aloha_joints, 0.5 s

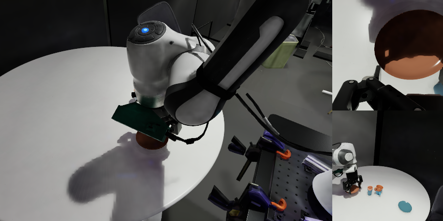R joints 22 26 -13 -130 -14 152 113, 518 43 42, 0 -23 -97, 100 0 0, 86. Camera 338 429 519, 28 -68 -68, -88 -46 10
[0.391, 0.452, -0.234, -2.267, -0.249, 2.646, 1.973, 0.97]

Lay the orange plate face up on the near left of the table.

[0.395, 0.523, -0.225, -2.229, -0.241, 2.678, 1.987, 0.86]
